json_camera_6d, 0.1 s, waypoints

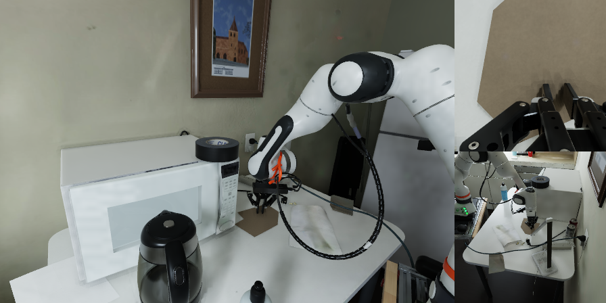R 146 262 981, -7 94 34, -100 -7 -3, 20. Camera 551, 4 -95 -30
{"arm": {"position": [0.146, 0.262, 0.981], "rotation": [0.006, 0.338, -0.941, -0.997, -0.066, -0.030], "gripper": 0.020}}

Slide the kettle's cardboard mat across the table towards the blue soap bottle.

{"arm": {"position": [0.160, 0.292, 0.967], "rotation": [0.008, 0.311, -0.950, -0.999, -0.042, -0.022], "gripper": 0.020}}
